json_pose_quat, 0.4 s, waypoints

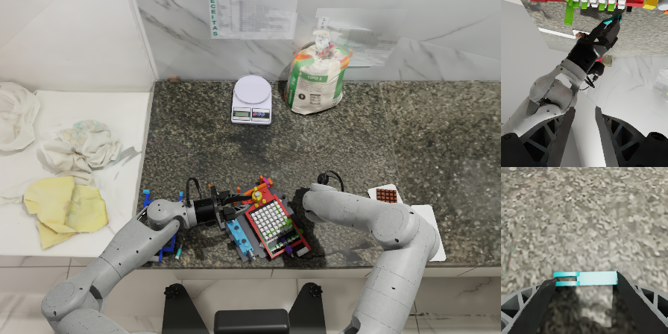R 550 -250 14, 48 -14 -86, -27 -96 1, 65. L 447 -11 191, 22 -97 -6, 96 22 -19, 27. Camera 8 12 1236, 47 -2 -88, -2 -100 2
{"right": {"position": [0.550, -0.250, 0.014], "rotation": [0.039, 0.956, -0.133, 0.258], "gripper": 0.065}, "left": {"position": [0.447, -0.011, 0.191], "rotation": [0.492, 0.399, 0.608, -0.478], "gripper": 0.027}}

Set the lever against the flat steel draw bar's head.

{"right": {"position": [0.541, -0.234, 0.052], "rotation": [0.000, 0.961, -0.123, 0.248], "gripper": 0.054}, "left": {"rotation": [0.493, 0.399, 0.608, -0.478]}}
